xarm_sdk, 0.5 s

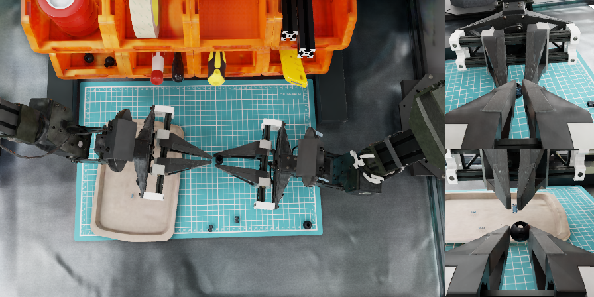R -61 -32 72, 14 99 -1, 99 -14 0, 13. L -62 0 96, -13 -99 -10, -99 14 -4, 2. Camera -176 -5 800, 18 -4 -98, -3 -100 3
right.set_servo_cartesian([-61.1, -31.6, 72.1, -177.7, -89.4, 79.9])
right.set_gripper_position(200)
left.set_servo_cartesian([-61.8, -0.3, 96.0, -156.3, -83.9, -121.3])
left.set_gripper_position(31)

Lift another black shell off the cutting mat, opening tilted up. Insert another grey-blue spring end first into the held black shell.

right.set_servo_cartesian([-60.9, -31.4, 72.1, -193.3, -89.4, 95.5])
right.set_gripper_position(0)
left.set_servo_cartesian([-60.2, -13.9, 103.1, -153.7, -89.7, -123.6])
left.set_gripper_position(0)
